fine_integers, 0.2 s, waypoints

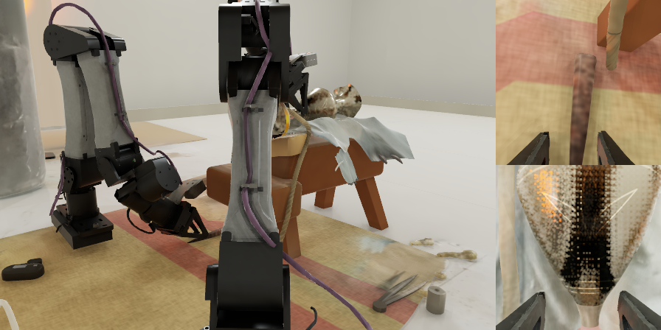R 367 18 293, 57 -5 -82, 3 -100 9, 45. L 191 126 20, 76 -11 -64, 6 -97 24, 29. Camera -232 -592 388, 60 76 -25, 79 -62 0
36653,1814,29330,29269,896,9085,4513,19135,12641,2043,26716,2330,12201,2933

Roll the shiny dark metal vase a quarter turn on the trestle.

36637,1483,28780,29215,953,8932,4462,19198,12359,1982,26581,2233,12212,2820
